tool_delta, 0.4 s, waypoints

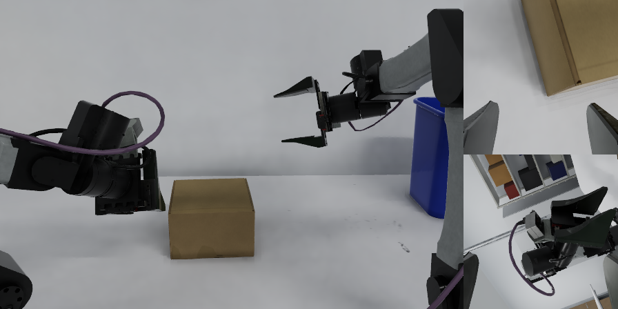R 108 208 778, -94 25 23, 16 93 -34, 87. L -158 334 637, 28 48 83, 96 -20 -20, 61. Camera 464, 0 35 94, 100 0 0

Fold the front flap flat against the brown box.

R500500500500500500500 L502464473496492509526
